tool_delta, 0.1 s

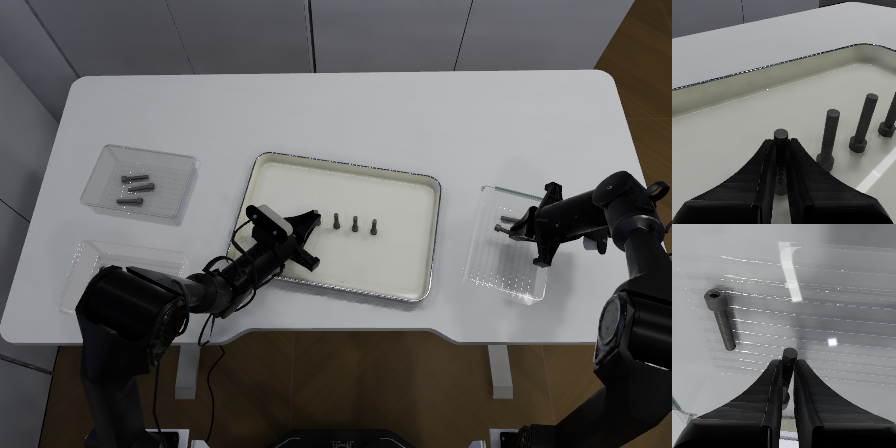R 307 817 375, -36 91 20, -27 10 -96, 7. L -62 827 411, 63 27 73, 76 0 -65, 6. Camera 869, -2 90 44, 100 2 0

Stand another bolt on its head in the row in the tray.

R462500469527507472493 L501501500500500500516
